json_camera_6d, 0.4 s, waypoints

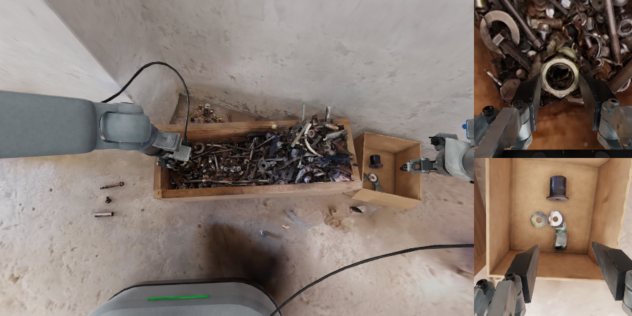R 529 33 665, 10 12 99, 99 4 -10, 51. L -194 7 748, 13 25 96, -18 96 -22, 34. Camera 868, 0 -27 -96
{"right": {"position": [0.529, 0.033, 0.665], "rotation": [0.051, -0.992, 0.115, 0.994, 0.040, -0.102], "gripper": 0.051}, "left": {"position": [-0.194, 0.007, 0.748], "rotation": [0.975, 0.138, -0.172, -0.175, 0.959, -0.224], "gripper": 0.034}}

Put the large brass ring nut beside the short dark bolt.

{"right": {"position": [0.529, 0.033, 0.665], "rotation": [0.050, -0.992, 0.115, 0.994, 0.039, -0.100], "gripper": 0.052}, "left": {"position": [-0.200, -0.008, 0.674], "rotation": [0.975, 0.135, -0.177, -0.173, 0.959, -0.224], "gripper": 0.027}}
